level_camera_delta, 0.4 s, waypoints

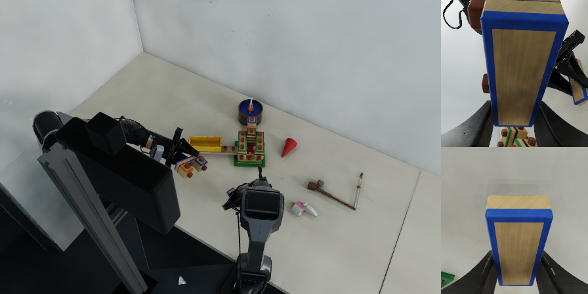R 50 1130 646, -30 87 39, -80 0 -60, 31. L -95 948 686, 92 24 -29, -31 92 -23, 31. Camera 1176, -1 79 61, 100 1 0

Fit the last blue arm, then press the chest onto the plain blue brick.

R500497500500500500469 L500500500500500500469
